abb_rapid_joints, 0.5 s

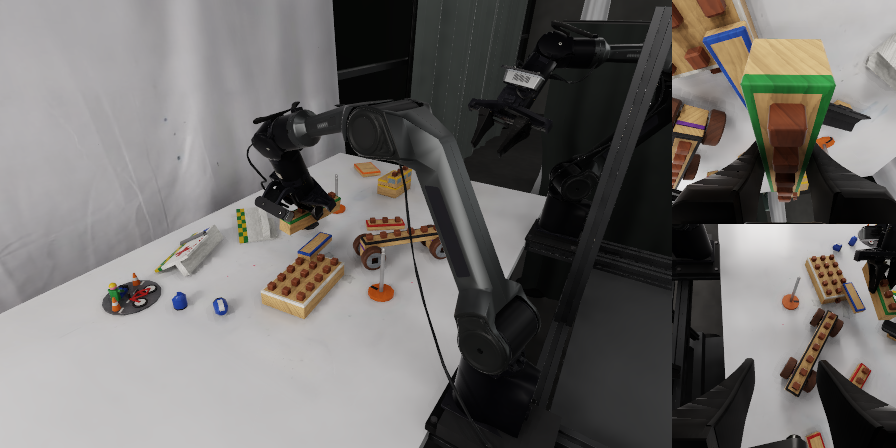R joints 27 54 -47 38 61 -67, 142 -96 261, 20 68 -70, 98 -18 11, 49. L joints -10 126 -101 -34 65 -81, 442 93 112, 6 -51 -86, 99 -10 13, 31. Camera -47 715 497, 50 -73 -47, -83 -56 0
T_ROB_R: MoveAbsJ [26.6,54.4,-47.0,37.6,61.2,-66.8], vmax, fine, tool0;
T_ROB_R: g_MoveTo 48.8;
T_ROB_L: MoveAbsJ [-10.3,125.8,-100.7,-34.5,64.5,-80.5], vmax, fine, tool0;
T_ROB_L: g_MoveTo 31.1;

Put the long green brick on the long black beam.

T_ROB_R: g_MoveTo 49.3;
T_ROB_L: MoveAbsJ [-17.4,121.4,-97.9,-34.4,66.2,-79.9], vmax, fine, tool0;
T_ROB_L: g_MoveTo 0.0;
